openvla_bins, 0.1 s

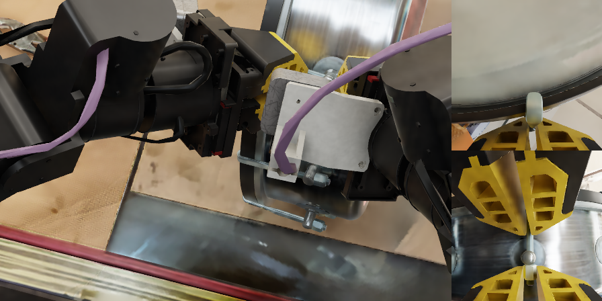R 95 -47 761, -33 -44 84, 19 -90 -40, 10. L 51 -60 769, 86 -15 50, 17 -83 -54, 5. Camera 1035, -2 -36 -93

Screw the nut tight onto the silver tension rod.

128 127 128 114 124 131 0 128 128 128 128 128 128 0
